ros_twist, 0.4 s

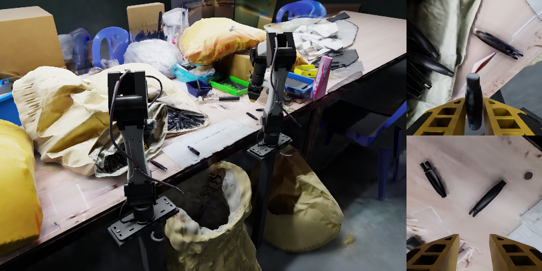R 239 -468 97, 10 0 -100, -50 86 -5, 29. L 217 177 107, -3 4 -100, -80 -61 0, 15. Camera -607 595 736, 64 -55 -54, -65 -76 0

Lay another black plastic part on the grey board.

right_twist: {linear: {x: -0.001, y: 0.002, z: -0.010}, angular: {x: 0.00, y: 0.01, z: 0.01}}
right_gripper: {position: 0.029}
left_twist: {linear: {x: -0.028, y: -0.300, z: -0.004}, angular: {x: 0.08, y: 0.21, z: 0.96}}
left_gripper: {position: 0.000}
